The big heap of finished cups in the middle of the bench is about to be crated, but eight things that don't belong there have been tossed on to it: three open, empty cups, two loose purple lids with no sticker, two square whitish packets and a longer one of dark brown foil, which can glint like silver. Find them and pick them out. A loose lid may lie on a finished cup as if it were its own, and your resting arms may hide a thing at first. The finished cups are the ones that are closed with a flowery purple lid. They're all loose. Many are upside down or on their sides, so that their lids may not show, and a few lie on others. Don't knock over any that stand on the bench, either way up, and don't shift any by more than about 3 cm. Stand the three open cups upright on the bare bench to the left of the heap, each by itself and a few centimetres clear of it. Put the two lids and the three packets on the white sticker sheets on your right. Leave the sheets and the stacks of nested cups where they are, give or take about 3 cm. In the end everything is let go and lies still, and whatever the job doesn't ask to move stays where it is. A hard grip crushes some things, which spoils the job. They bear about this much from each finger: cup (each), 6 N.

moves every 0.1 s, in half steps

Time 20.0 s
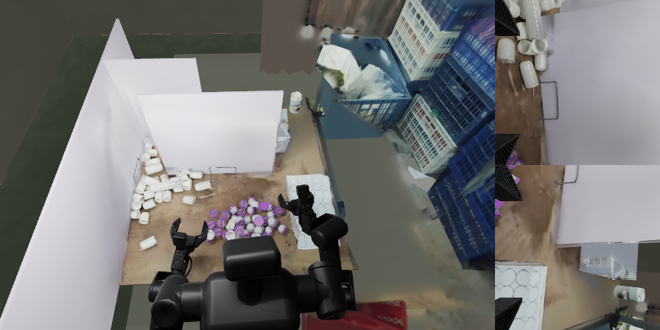C558 R554800402484557581598500520108e585793285 L442800369508526596600501491108e433776222

L504508498498500500500
L508518496496500500500
L518540493490502502460e466494506
L527556489486502503460e457496510
L535562488484506503460
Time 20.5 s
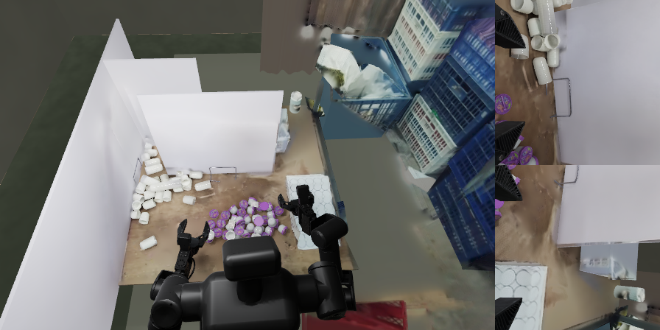C558 R554800402484557581598500520108e585793285 L445808367509533594599502490080e428776223

L537564488482504501471
L533560490484502501487
L528550491488504501495
L522540493490502502500e483506513
L516532495492502502500e483504513
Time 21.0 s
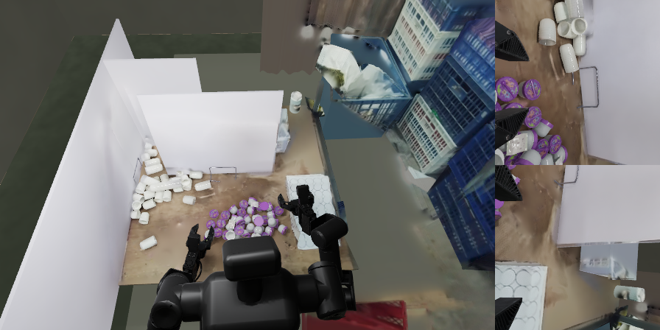C558 R554800402484557581598500520108e585793285 L452821365510544589599502487060e427778226

L516526495492502502500
L512522497494502500500
L510516498496502500500
L508516498
L508514498496500500500
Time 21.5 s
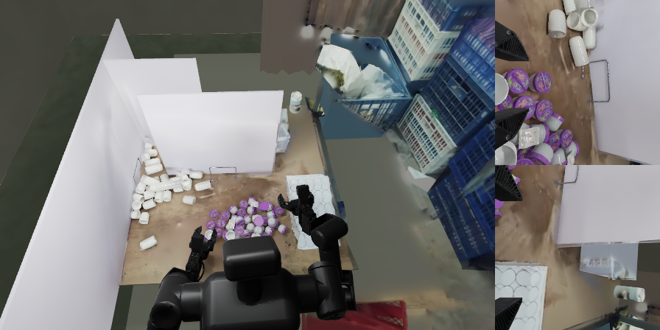C558 R554800402484557581598500520108e585793285 L455826364512549587599502486060e426779228

L504508500
L504506500e490502508
L506510498498500502500e488500507
L506510498
L504504500
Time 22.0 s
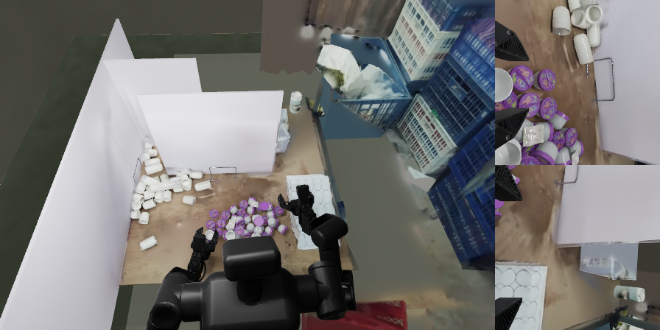C558 R554800402484557581598500520108e585793285 L456828363511550586599502486060e425779229

hold
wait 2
L498512500498500498500
L498524500
L496534500
L500540500
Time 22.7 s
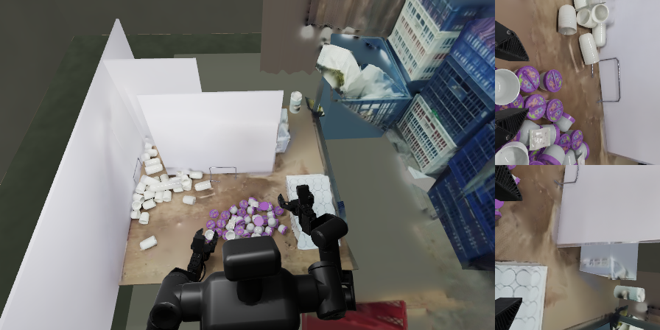C558 R554800402484557581598500520108e585793285 L455833363511551585599502486060e425780229

L502538500
L502530500
L502518500
L502510500
L502502502500500498495
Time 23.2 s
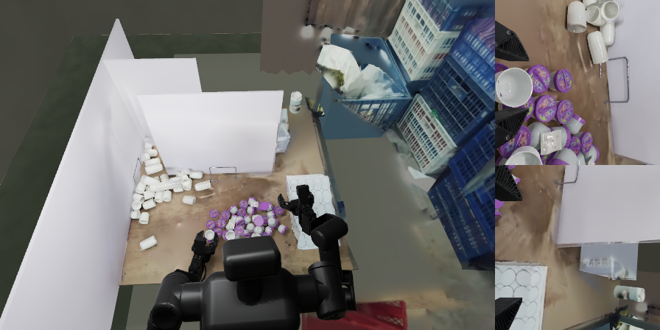C558 R554800402484557581598500520108e585793285 L455839363511551585599501486060e426781230

L502498502500500498495
L502498500500500498495
L502498500500500498495
L502498500500500500495
L500498500500500500495
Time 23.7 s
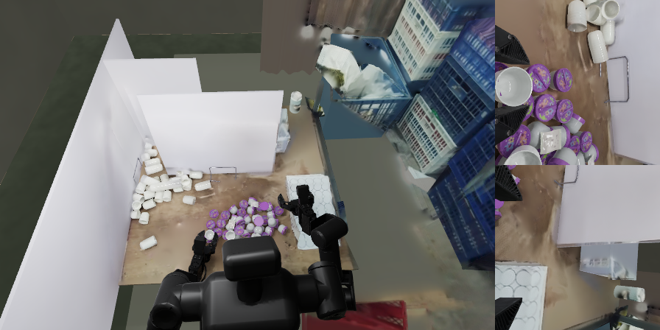C558 R554800402484557581598500520108e585793285 L456839363512551585599501486052e426781230

L500498500502500500495
L500500500500500500495
L500504498500500500495
L500502500500500500495
L500500500500500500495
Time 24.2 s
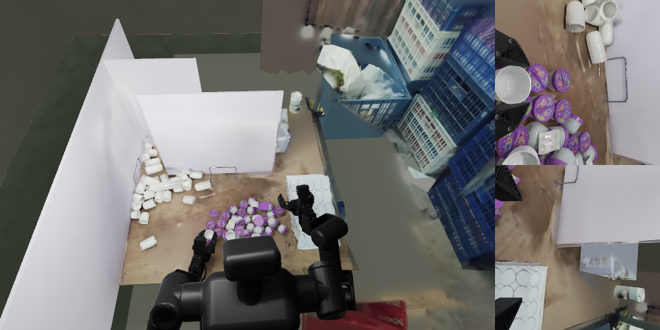C558 R554800402484557581598500520108e585793285 L456838363512550586599501486045e426781230

L502502498500500500495
L500502498500500500495
L500502500500500500495
L500496500500500500509
L500488500
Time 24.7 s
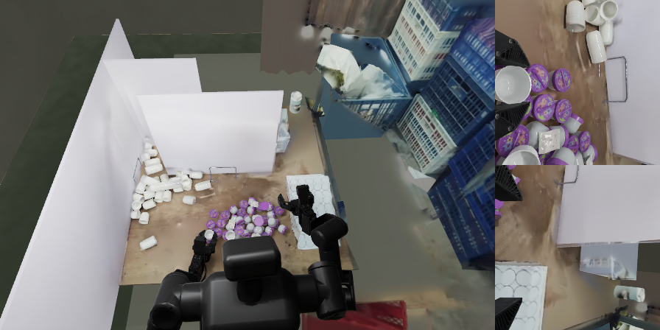C558 R554800402484557581598500520108e585793285 L456838363512551585599501486045e426781230

L500464500
L498440502
L498436504
L498446504
L498470502
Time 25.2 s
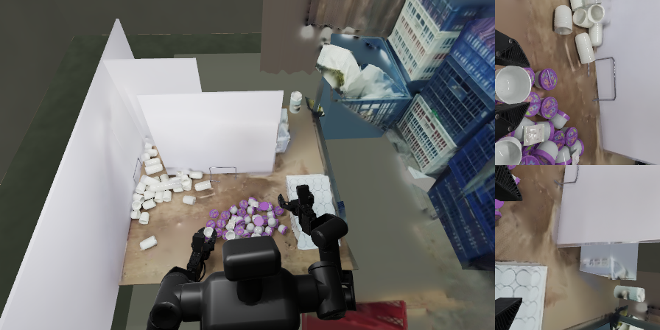C558 R554800402484557581598500520108e585793285 L456827363512551585599500486045e425779229

L498486502
L498498500
L498496502
L498496502
L498496502
L498496502
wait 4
L494504506
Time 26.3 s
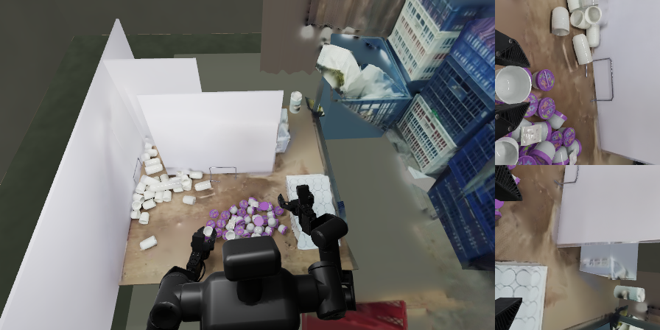C558 R554800402484557581598500520108e585793285 L456826363512551585599501486045e425779229

L487508513
L471516527
L460522538
L452524546
L452524548
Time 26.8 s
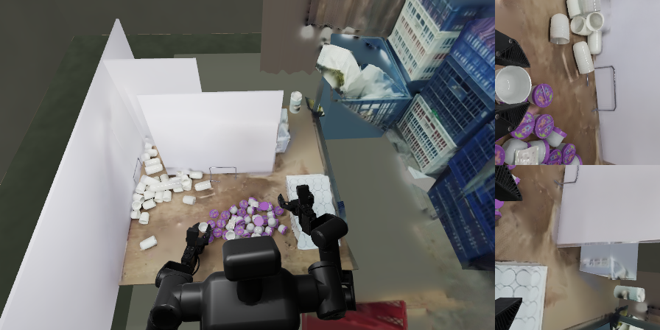C558 R554800402484557581598500520108e585793285 L448831371512551585599500486045e423783235

L450524550504500502500
L450526550
L450528548
L450524548
L469514531
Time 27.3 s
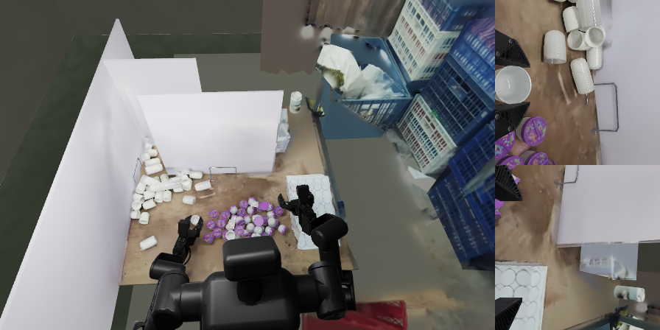C558 R554800402484557581598500520108e585793285 L436838382512550586599502486045e420786245

L473514527
L475520527
L475518525
L483520517
L491522512
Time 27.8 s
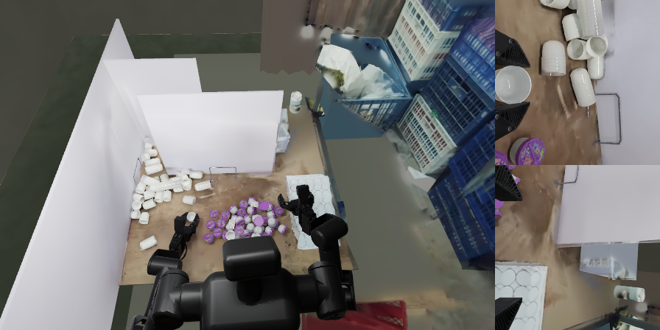C558 R554800402484557581598500520108e585793285 L431841387512549586599502486045e419788250

L496524506
L498520504
L500516504
L502516502
L504516502
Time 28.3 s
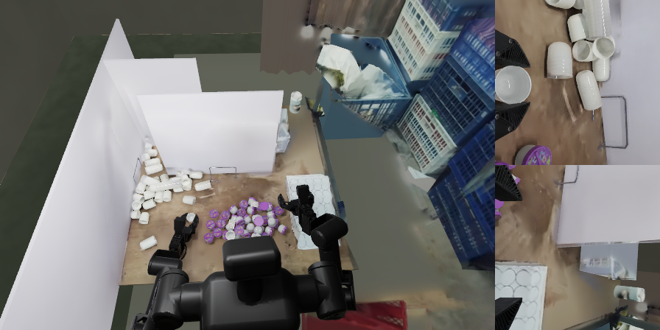C558 R554800402484557581598500520108e585793285 L429846388511550586599502486045e419789251

L504516500
L504512500
L504506500502500500515
L504504500502500500515
L504504500500500500512
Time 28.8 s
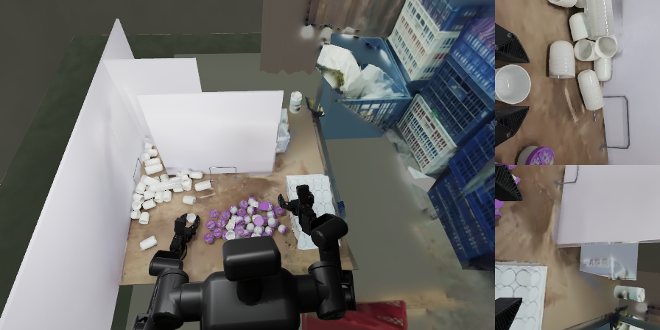C558 R554800402484557581598500520108e585793285 L429848388511549587599502486057e420789252

L504504500500500500505
L504502498
hold
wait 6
L500490500
L500478500
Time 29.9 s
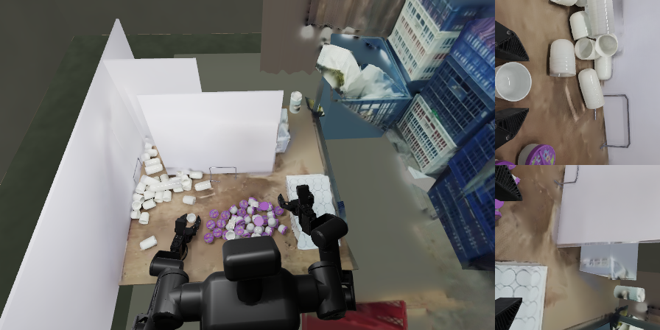C558 R554800402484557581598500520108e585793285 L430848388511549587599502486060e420789251

L500450502
L498430500
L512428495500504502500
L525440487500506504500
L541454480500508506500
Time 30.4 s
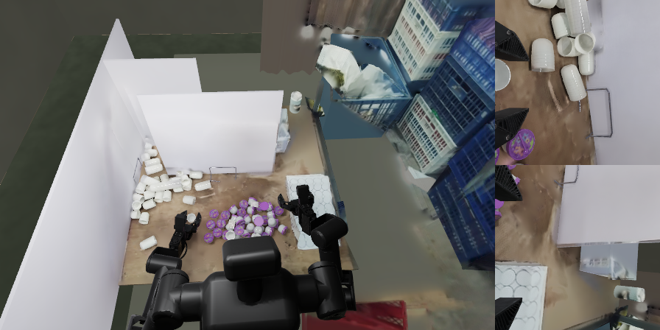C558 R554800402484557581598500520108e585793285 L433834387512550586599503484060e417787249

L553466472500510506500
L564476469498512506500
L564480467498512506500
L564482467500512506500
L564486465498512508500
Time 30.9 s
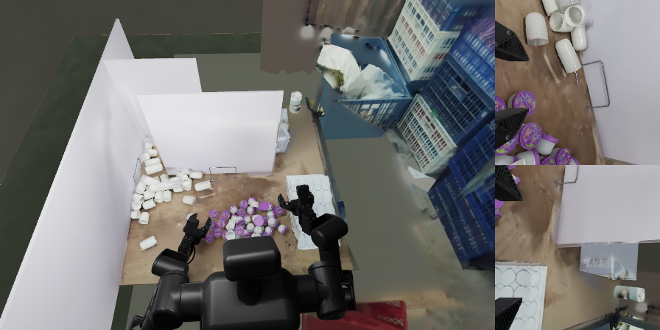C558 R554800402484557581598500520108e585793285 L449827379517551584596509475060e416785244

L566490465498512508500
L568488467498512506500
L568496465498512506500
L566496467500512506500
L566502465498512506500
